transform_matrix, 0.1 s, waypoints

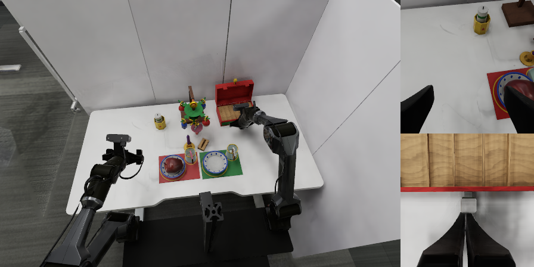R 471 -237 26, 34 3 -94, 12 -99 1, 3. L 244 275 222, 68 -7 -73, -11 -99 -1, 83. Camera -181 10 975, 55 -2 -84, -7 -100 -1
right matrix: 0.934 0.121 0.335 0.471 0.117 -0.993 0.031 -0.237 0.336 0.010 -0.942 0.026; gripper: 0.003
left matrix: 0.730 -0.106 0.675 0.244 -0.083 -0.994 -0.067 0.275 0.678 -0.007 -0.735 0.222; gripper: 0.083

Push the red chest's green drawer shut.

right matrix: 0.933 0.117 0.341 0.473 0.111 -0.993 0.039 -0.238 0.343 0.002 -0.939 0.025; gripper: 0.002
left matrix: 0.701 -0.109 0.705 0.248 -0.082 -0.994 -0.072 0.275 0.709 -0.007 -0.706 0.230; gripper: 0.085
